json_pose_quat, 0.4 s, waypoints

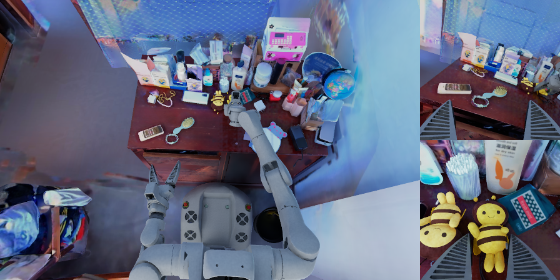R 755 -50 24, 57 0 -82, 0 -100 0, 62. L 361 264 179, 94 0 -35, 11 -96 27, 119. Camera 77 51 1323, 34 1 -94, 4 -100 0
{"right": {"position": [0.755, -0.050, 0.024], "rotation": [0.002, -0.955, 0.001, -0.297], "gripper": 0.062}, "left": {"position": [0.361, 0.264, 0.179], "rotation": [0.082, 0.813, 0.122, 0.564], "gripper": 0.119}}

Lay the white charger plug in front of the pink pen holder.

{"right": {"position": [0.757, -0.050, 0.024], "rotation": [0.001, -0.954, 0.002, -0.299]}}
